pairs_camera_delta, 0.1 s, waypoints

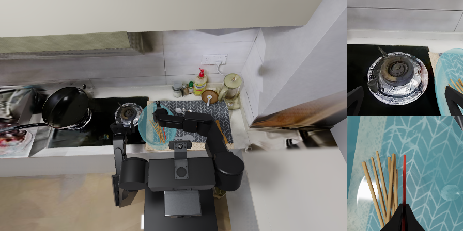R -91 21 1349, -6 21 98, 97 -21 10, 3. L -322 43 1238, -3 -64 77, 100 -7 -2, 99. Camera 1298, -2 -48 -88

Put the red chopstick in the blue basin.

R: position x=+8 y=+6 z=+23 rotation rx=+1.9 ry=+0.6 rz=+1.8 grip=-3 | L: position x=+0 y=+0 z=+0 rotation rx=-0.1 ry=+0.0 rz=+0.2
